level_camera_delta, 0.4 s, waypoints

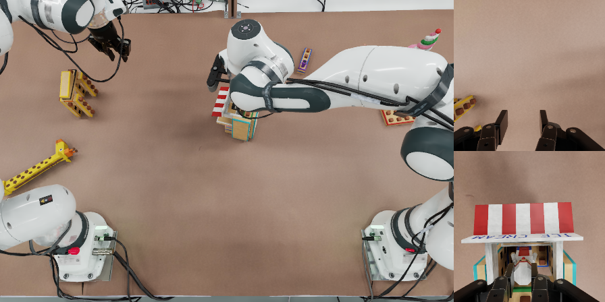R 35 877 502, 0 100 0, 27 0 96, 24. L -396 835 670, 0 100 -1, 98 0 -18, 44. Camera 1038, -1 94 35, 100 1 0

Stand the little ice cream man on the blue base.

R500501502502499500476 L501499500500499500500
